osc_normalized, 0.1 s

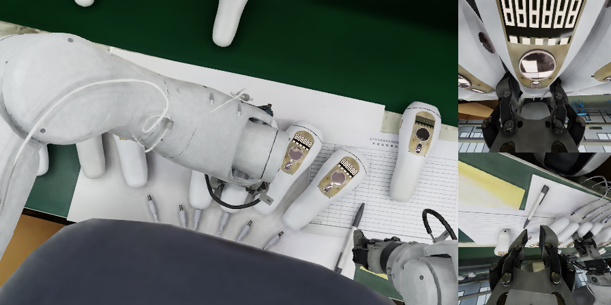R 227 -243 87, 13 19 -97, -32 94 14, 23. L 288 -5 24, -10 1 -99, -9 -100 0, 59. Camera 190 -10 974, 16 4 -99, 24 -97 0

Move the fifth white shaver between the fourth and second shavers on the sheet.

[0.007, -0.015, 0.007, -0.004, -0.005, -0.001, 0.61, -0.002, 0.004, 0.047, 0.000, 0.001, -0.005, 0.03]
